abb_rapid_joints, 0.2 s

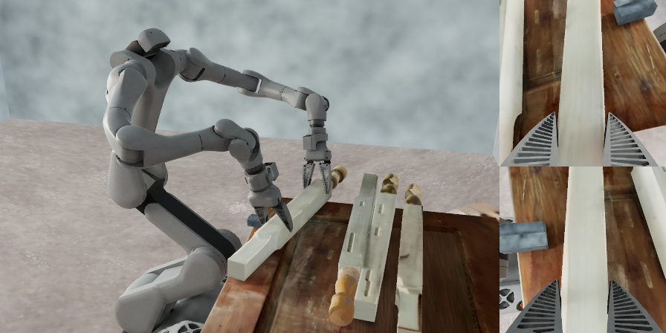R joints -27 -60 -54 -119 5 -52 58, 514 -152 69, 23 31 -92, 97 -13 20, 78. L joints 20 58 58 -91 -3 14 -69, 562 190 70, 13 -40 -91, -97 13 -20, 76. Camera 968 -1668 856, -32 88 -34, 94 34 0
T_ROB_R: MoveAbsJ [-27.2,-60.3,-54.4,-118.9,4.7,-51.9,58.5], vmax, fine, tool0;
T_ROB_R: g_MoveTo 77.7;
T_ROB_L: MoveAbsJ [19.6,57.6,58.3,-91.0,-2.9,13.7,-69.1], vmax, fine, tool0;
T_ROB_L: g_MoveTo 76.1;

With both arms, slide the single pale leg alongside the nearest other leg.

T_ROB_R: MoveAbsJ [-23.8,-59.0,-55.6,-113.8,3.5,-47.4,61.4], vmax, fine, tool0;
T_ROB_R: g_MoveTo 36.7;
T_ROB_L: MoveAbsJ [16.1,57.0,60.9,-90.4,-4.3,15.8,-68.4], vmax, fine, tool0;
T_ROB_L: g_MoveTo 35.5;
